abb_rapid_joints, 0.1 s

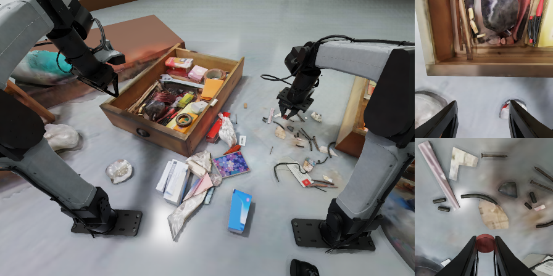R joints 10 113 92 -66 0 49, 379 -259 87, 6 1 -100, -63 -78 -5, 19. L joints 4 98 106 -86 0 27, 341 348 228, 20 1 -98, -39 -91 -9, 52. Camera -86 -7 557, 60 7 -80, 6 -100 -4
T_ROB_R: MoveAbsJ [9.7,112.5,92.2,-66.4,-0.4,48.9], vmax, fine, tool0;
T_ROB_R: g_MoveTo 18.6;
T_ROB_L: MoveAbsJ [3.8,98.2,105.9,-86.2,-0.3,27.4], vmax, fine, tool0;
T_ROB_L: g_MoveTo 51.6;

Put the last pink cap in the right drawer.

T_ROB_R: MoveAbsJ [4.0,108.1,92.5,-66.0,0.0,38.1], vmax, fine, tool0;
T_ROB_R: g_MoveTo 14.3;
T_ROB_L: g_MoveTo 51.7;
